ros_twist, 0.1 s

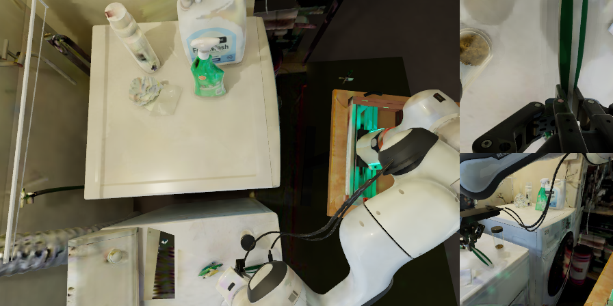R 531 526 44, 8 -1 -100, -19 98 -2, 12. Camera 598 254 836, 2 -17 -99, -99 -13 0

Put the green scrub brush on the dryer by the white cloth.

twist: {linear: {x: 0.002, y: -0.006, z: -0.029}, angular: {x: 0.00, y: 0.00, z: 0.00}}
gripper: {position: 0.000}
